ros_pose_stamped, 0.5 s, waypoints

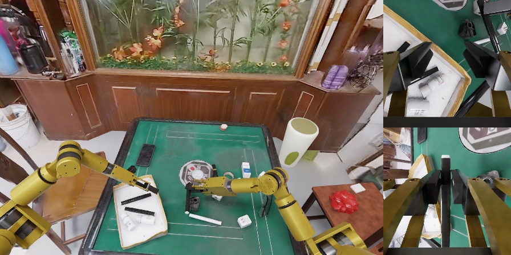R 532 -8 116, 35 67 -66, 1 -71 -71, 15. L 497 159 139, 16 -59 -79, -44 -76 48, 47. Camera -24 -21 975, 74 2 -67, 6 -100 3
right_pose: {position: {x: 0.5316, y: -0.0083, z: 0.1164}, orientation: {x: -0.909, y: 0.064, z: -0.164, w: 0.377}}
right_gripper: {position: 0.0150}
left_pose: {position: {x: 0.4966, y: 0.1586, z: 0.1386}, orientation: {x: 0.926, y: -0.194, z: 0.146, w: 0.289}}
left_gripper: {position: 0.0475}

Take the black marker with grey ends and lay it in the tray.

right_gripper: {position: 0.0000}
left_pose: {position: {x: 0.4670, y: 0.0380, z: 0.1522}, orientation: {x: 0.910, y: 0.066, z: 0.162, w: 0.376}}
left_gripper: {position: 0.0479}
